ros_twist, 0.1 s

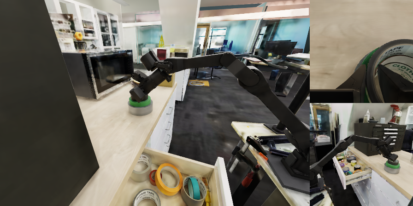R 640 -97 95, 73 0 -68, -1 -100 -1, 11. Camera 381 383 334, 27 -85 -45, -95 -31 1

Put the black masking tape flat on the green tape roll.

twist: {linear: {x: 0.000, y: 0.000, z: 0.000}, angular: {x: 0.01, y: 0.04, z: 0.00}}
gripper: {position: 0.040}
